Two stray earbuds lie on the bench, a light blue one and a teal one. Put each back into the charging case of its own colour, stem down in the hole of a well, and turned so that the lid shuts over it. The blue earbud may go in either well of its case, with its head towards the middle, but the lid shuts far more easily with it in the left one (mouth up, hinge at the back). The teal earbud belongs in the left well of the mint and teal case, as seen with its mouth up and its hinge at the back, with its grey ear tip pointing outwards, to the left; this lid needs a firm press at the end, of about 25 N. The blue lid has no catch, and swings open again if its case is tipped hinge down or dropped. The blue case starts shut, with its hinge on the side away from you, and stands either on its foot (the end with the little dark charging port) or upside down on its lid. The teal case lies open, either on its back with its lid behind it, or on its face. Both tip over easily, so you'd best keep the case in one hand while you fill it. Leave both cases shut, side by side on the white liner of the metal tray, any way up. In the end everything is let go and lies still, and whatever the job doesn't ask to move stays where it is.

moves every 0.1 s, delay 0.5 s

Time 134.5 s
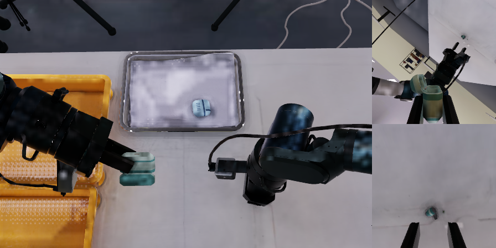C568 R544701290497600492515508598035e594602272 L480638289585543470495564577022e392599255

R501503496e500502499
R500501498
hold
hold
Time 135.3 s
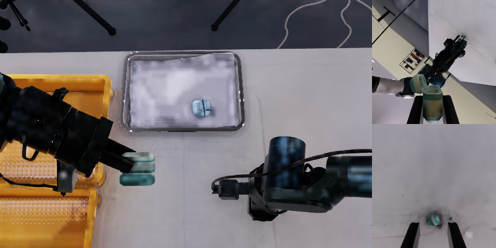C568 R547709286500600500507500600035e595606270 L480638289585543470495564577022e392599255

L521491490488497489490e504516497
L525487489485495485490e505520495
L527484489482493483490e506524493
L528480490478493481490e508528491
L526477494474492479490e511531489
L523476500471490478490e512533485
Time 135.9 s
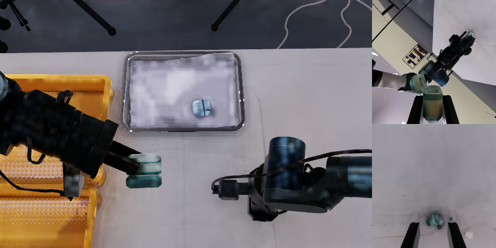C568 R547709286500600500507500600035e595606270 L485635287590531469500571570022e393603254

L518477506469489477490e513534481
L513479512466489477490e515534478
L507484518464489477490e517534475
L501490523463489477490e519533471
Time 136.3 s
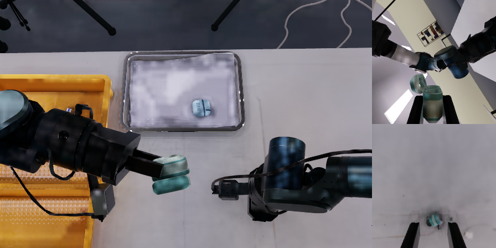C568 R547709286500600500507500600035e595606270 L497626284597495476516587546022e397614250

L496499526461489477490e520531468
L492508527461490477490e521528466
L490517526461491477490e522524465
L488525524461492477490e523521464
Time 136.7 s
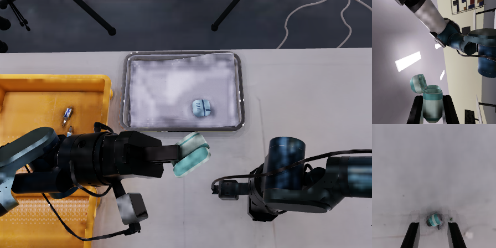C568 R547709286500600500507500600035e595606270 L502617290590456504544590507022e403627242

L488531519463493478490e523517463
L488535515465493479490e523514464
L490536510467494479490e522511466
L492536505470496480490e522508469
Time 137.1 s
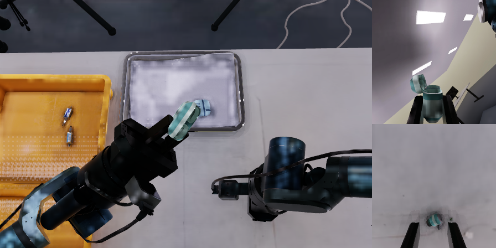C568 R547709286500600500507500600035e595606270 L498621303564443552576556468022e413640227

L494535501474496481490e520505472
L496532499477496483490e519503475
L499527497481498486490e516502479
L499520497485498488490e513501483
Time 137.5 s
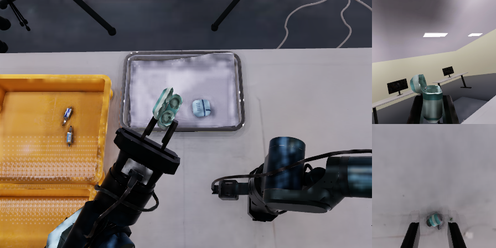C568 R547709286500600500507500600035e595606270 L494634308543457579590514459022e422645215

L499514497489498491490e509500488
L500508497494499495490e506500493
L500503499e502500497
hold
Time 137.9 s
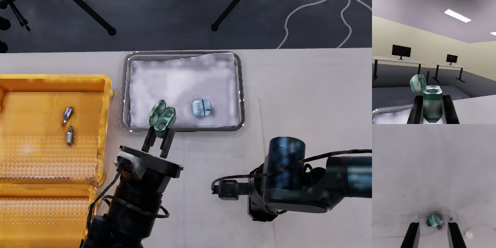C568 R547709286500600500507500600035e595606270 L492648308531477592590477464022e429647206

hold
hold
hold
R500503500500499500500
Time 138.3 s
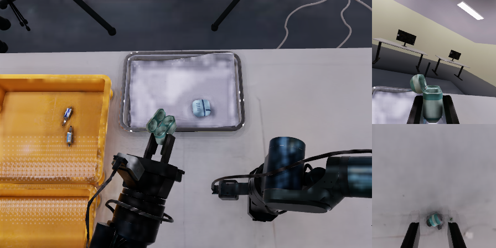C568 R547709286500600500507500600035e595606270 L492652308528484595588466468022e432647202

R499505500500498500500
R499505501
R499504502500498499500
R499504501
R500503501
R501503502
R501503501
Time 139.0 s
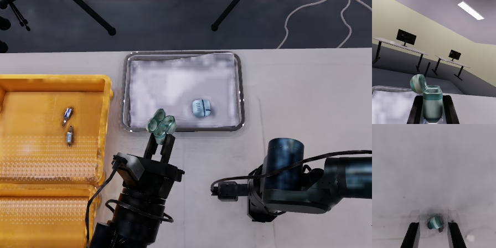C568 R546711285500600499505501600035e594607270 L492652308528484595588466468022e432647202

R500503501
R501503501
R501503501
R501503501
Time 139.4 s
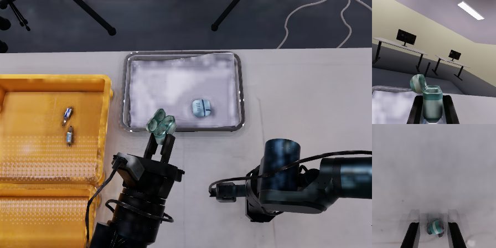C568 R546712286501600499504501600035e593608270 L492652308528484595588466468022e432647202

R500503501
R500503501
R501503501
R501502501
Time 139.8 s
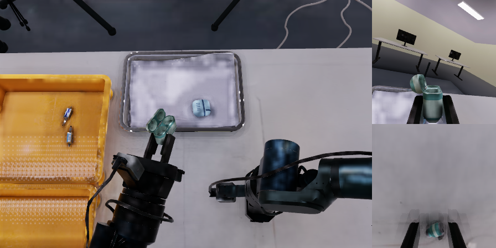C568 R546713286501600499504501600035e592609270 L492652308528484595588466468022e432647202

R501502501
R500503501
R501503501
hold
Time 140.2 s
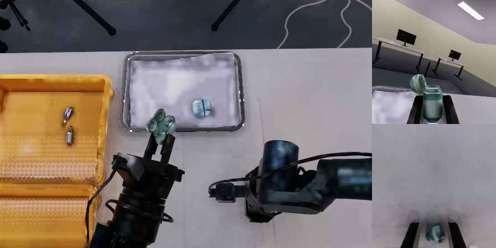C568 R546714286501600499504501600035e592609270 L492652308528484595588466468022e432647202

hold
hold
hold
hold
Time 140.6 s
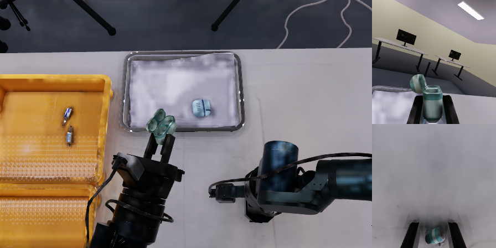C568 R546715286501600499504501600035e592610270 L492652308528484595588466468022e432647202

hold
R500500500500500500494
R500500500500500500494
R500500500500500500488
R500500500500500500488
R500500500500500500488
R500500500500500500488
R500500500500500500494
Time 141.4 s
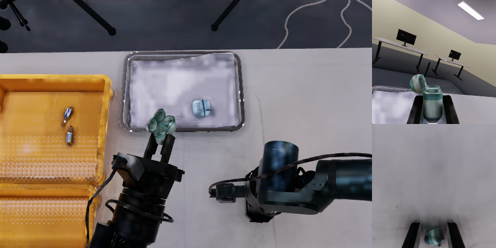C568 R546715286501600499504501600030e592610270 L492652308528484595588466468022e432647202

R500500500500500500494
R500494500500500500494
R500488500500500500504
R500484501
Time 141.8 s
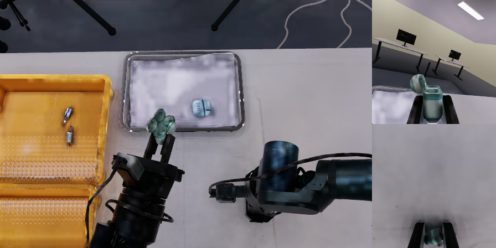C568 R546715286501600499504501600022e592610270 L492652308528484595588466468022e432647202

R499490502
R499496502
R500498501
R500498501
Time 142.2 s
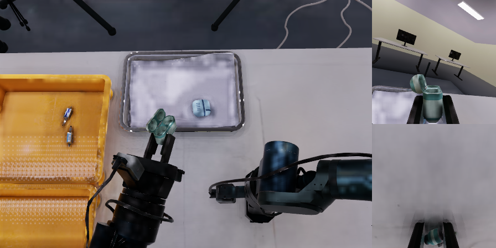C568 R546712285501600499503501600022e592609270 L492652308528484595588466468022e432647202

hold
hold
hold
hold
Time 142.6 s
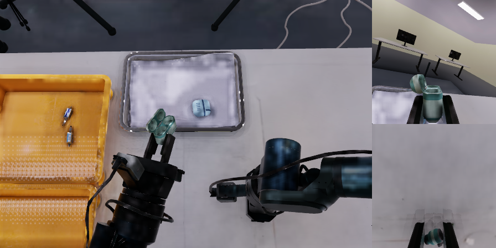C568 R546711286501600499504501600022e593607270 L492652308528484595588466468022e432647202

R500499500e501499500
R501496500499499501500e502496501
R501491500497499502500e503491502
R502487500495499502500e504486504
R502483500494499503500e504483504
R501479501494499504500e506480504
R499474502494499506500e506477504
R496471502494499507500e506475503
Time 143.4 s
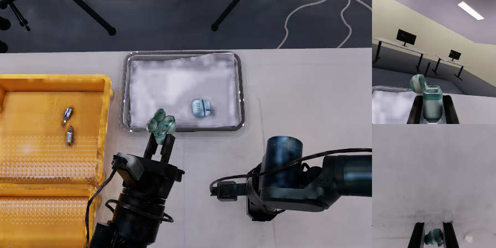C568 R546708286499600497503503600022e594605271 L492652308528484595588466468022e432647202

R494468503494500508500e506474502
R491466504495500510500e507474501
R490464506496501511500e507474499
R488463507497501511500e506475498
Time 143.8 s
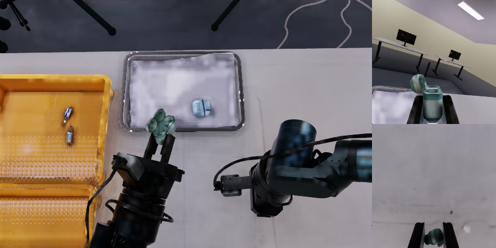C568 R546700285493599487501513599022e596597272 L492652308528484595588466468022e432647202

R486463508498501512500e506477497
R486464508499502512500e506479496
R487466508499502511500e505481495
R488470507500502510500e504484496
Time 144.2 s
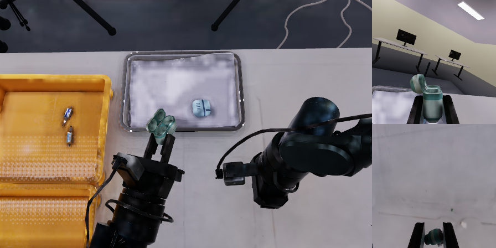C568 R542685287479595478499522598022e599586273 L492652308528484595588466468022e432647202

R491475507501502508500e504487496
R494482505501501506500e503491497
R496490503501500503500e501495498
R499497501e500498500
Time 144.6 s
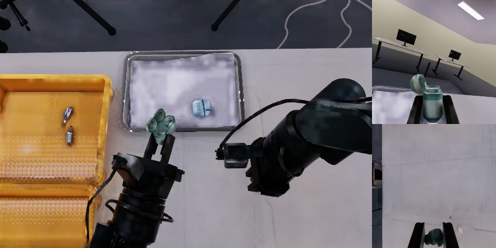C568 R535670289462589476497525597022e601578271 L492652308528484595588466468022e432647202

hold
hold
hold
hold
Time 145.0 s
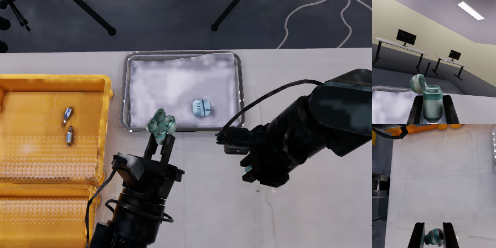C568 R532661292454586477496523597022e603573270 L492652308528484595588466468022e432647202

R497499500500501501500e500500500
R488495501500502504500e499499501
R477489502501503508500e497498502
R466483504501503512500e495497504
R458477505501505514500e494496505
R454472508502508515500e493495505
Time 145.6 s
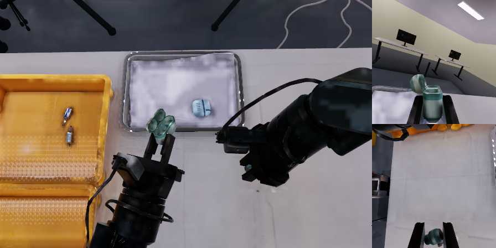C568 R531661292452585478497523597022e602573270 L492652308528484595588466468022e432647202

R452468509502509516500e493494505
R453467511502511516500e491493506
R457467514501513515500e490492506
R462468516501515513500e490492506
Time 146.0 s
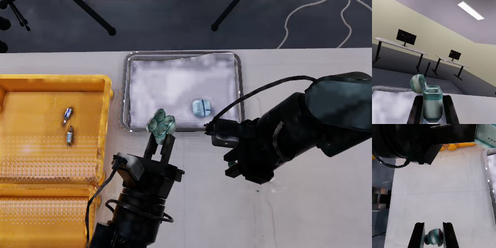C568 R518654293439577482499522597022e601572271 L492652308528484595588466468022e432647202

R468472518500517510500e490491506
R475479518499517507500e489491506
R483485518499518503500e489490505
R490492515498518500500e489490505
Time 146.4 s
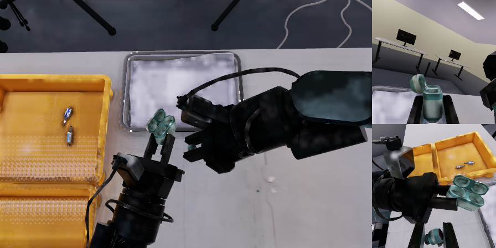C568 R497638299419558499514522597022e597569274 L492652308528484595588466468022e432647202

R497498512498517497500e490491504
R503505510497515495500e490492504
R507508507496514493500e490492503
R509510503497512491500e491492503
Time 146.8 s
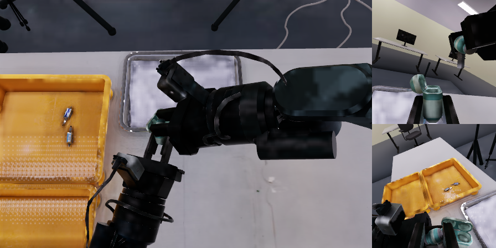C568 R488630307416551518535525591022e593565275 L492652308528484595588466468022e432647202

R510510500497510492500e492493502
R510510499497508493500e494495502
R509508498498505494500e495496501
R505505498499502496500e497497501
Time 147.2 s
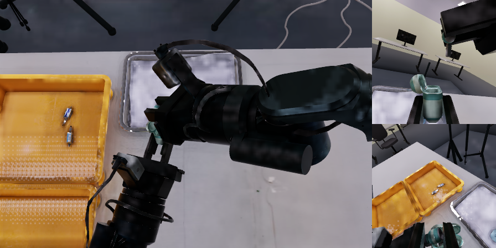C568 R489631312427558536557525578022e589562277 L492652308528484595588466468022e432647202

R501502499e498499501
hold
hold
hold
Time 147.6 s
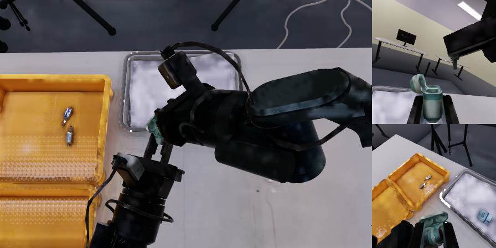C568 R493635312438566542569521570022e587559277 L492652308528484595588466468022e432647202

hold
R495502501
R491504502499500501500
R490505503
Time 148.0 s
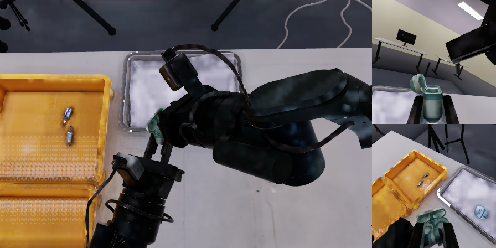C568 R494636312439568542569520569022e586559278 L492652308528484595588466468022e432647202

R491504502e500517505
R492503502499500501500e503519504
R493504502498501502500
R494503502
R494503502
R496502502e501511502
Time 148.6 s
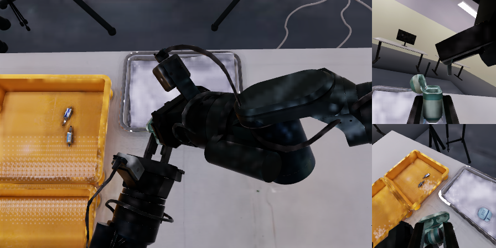C568 R490637313439568541569520570022e584562279 L492652308528484595588466468022e432647202

R499502501e504513501
R501504499
R502504500
R501503499
